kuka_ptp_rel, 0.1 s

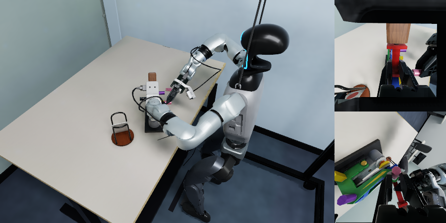R joints -105 -46 106 -8 -26 -12 2, 273 88 143, 16 80 -58, -41 59 70, 16. L joints -52 80 -45 -10 -70 17 -27, 332 117 168, 53 -73 -44, -82 -58 -2, 14. Camera -94 711 843, 35 -59 -73, -86 -52 1

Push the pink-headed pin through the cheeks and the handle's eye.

R: PTP_REL {A1 1.86, A2 0.28, A3 -0.25, A4 2.73, A5 0.32, A6 -1.60, A7 -3.74}
R: GRIP(0.0)
L: GRIP(0.0)
